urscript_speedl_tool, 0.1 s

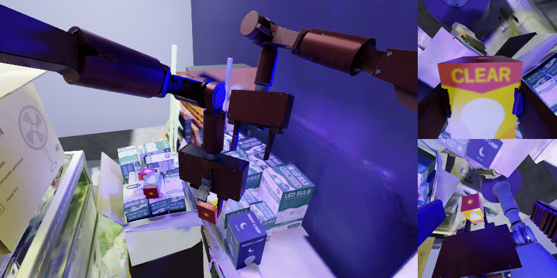R 111 303 455, -18 90 -39, 76 -13 -64, 92. L 2 418 359, -3 100 -7, -88 0 48, 43. Base. Camera 781, 0 51 86, 100 0 0

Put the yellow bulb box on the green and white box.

speedl(in_tool([-0.087, -0.115, 0.176, 0.05, -0.35, -0.61]), a=5) # right
rq_move(0) # right
speedl(in_tool([0.000, 0.000, 0.000, 0.00, 0.00, 0.00]), a=5) # left
rq_move(142) # left
set_base([0.000, 0.000, 0.00])
